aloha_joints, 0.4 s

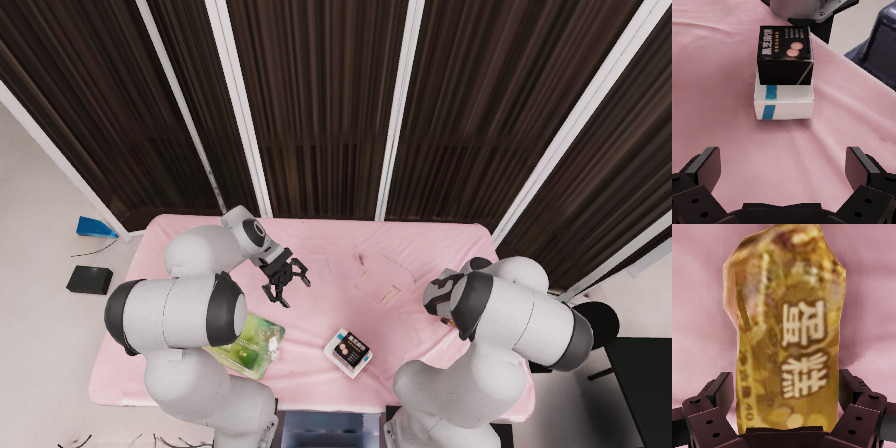R joints -44 7 20 -159 -10 165 -112, 355 -391 36, -1 0 -100, 79 -61 0, 70. L joints -8 0 9 -143 -37 104 106, 329 121 173, -46 -59 -67, -79 61 0, 85. Camera -131 -12 1232, 57 2 -82, 5 -100 1
[-0.136, -0.006, 0.161, -2.494, -0.642, 1.818, 1.842, 1.00, -0.766, 0.122, 0.357, -2.768, -0.173, 2.875, -1.948, 0.83]

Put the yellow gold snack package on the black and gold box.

[-0.136, -0.006, 0.161, -2.494, -0.642, 1.818, 1.842, 1.00, -0.773, -0.131, 0.432, -2.786, 0.113, 2.660, -2.150, 0.82]
